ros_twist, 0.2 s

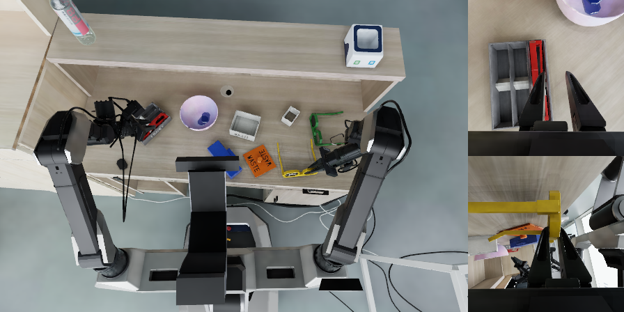R 269 -335 58, -18 63 -76, -98 -8 16, 9. L 448 268 96, 45 -56 -70, -73 -68 7, 23. Camera 30 -49 1002, 30 0 -95, -2 -100 -1

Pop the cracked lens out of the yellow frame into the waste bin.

right_twist: {linear: {x: 0.034, y: 0.060, z: 0.106}, angular: {x: 0.07, y: -0.57, z: 0.30}}
right_gripper: {position: 0.000}
left_twist: {linear: {x: -0.020, y: -0.235, z: 0.143}, angular: {x: -0.92, y: 0.14, z: -0.60}}
left_gripper: {position: 0.028}
